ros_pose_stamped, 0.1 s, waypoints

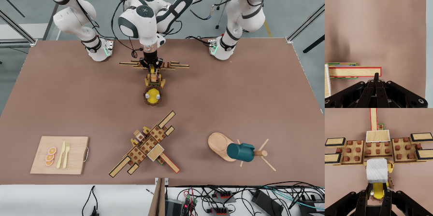R 309 -49 229, 7 -1 -100, 7 100 0, 35. L -6 -44 106, 0 0 -100, -100 6 0, 0. Camera 827 28 939, -34 -2 -94, 0 100 -2
right_pose: {position: {x: 0.3092, y: -0.0488, z: 0.2293}, orientation: {x: 0.037, y: 0.999, z: -0.002, w: 0.033}}
right_gripper: {position: 0.0354}
left_pose: {position: {x: -0.0063, y: -0.0435, z: 0.1061}, orientation: {x: 0.685, y: -0.729, z: 0.002, w: 0.001}}
left_gripper: {position: 0.0000}

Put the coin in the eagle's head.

right_pose: {position: {x: 0.3104, y: -0.0471, z: 0.2292}, orientation: {x: 0.036, y: 0.999, z: 0.001, w: 0.032}}
right_gripper: {position: 0.0000}
left_pose: {position: {x: -0.0064, y: -0.0433, z: 0.1058}, orientation: {x: 0.685, y: -0.728, z: 0.000, w: 0.001}}
left_gripper: {position: 0.0001}
